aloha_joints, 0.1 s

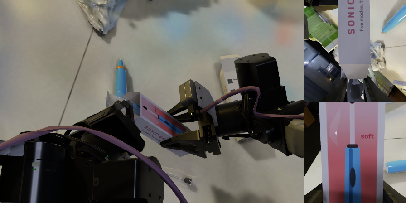R joints 29 92 37 -2 -66 -37, 184 -31 128, -25 91 -34, 95 16 -27, 49. L joints -80 75 57 -45 -51 74, 177 52 221, 81 -15 -57, -31 72 -63, 17. Camera 8 11 724, 36 -1 -93, 15 -99 7
[-1.398, 1.313, 0.992, -0.785, -0.885, 1.286, 0.19, 0.512, 1.599, 0.646, -0.032, -1.154, -0.650, 0.55]

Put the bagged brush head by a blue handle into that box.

[-1.397, 1.315, 1.002, -0.797, -0.890, 1.288, 0.02, 0.512, 1.599, 0.646, -0.032, -1.154, -0.650, 0.53]
